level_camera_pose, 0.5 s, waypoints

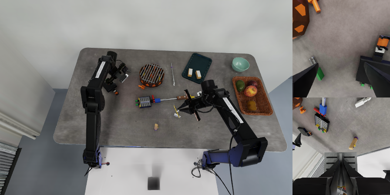R 192 787 374, -70 71 6, 41 47 -78, 5. L -163 904 655, 19 96 23, -66 29 -69, 86. Camera 979, 2 87 49, 100 -2 0
R548697343430571506541547422005 L459726414519596523434529431086

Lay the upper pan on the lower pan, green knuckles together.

R548697343430571506541547422000 L443733405500600500425500434088
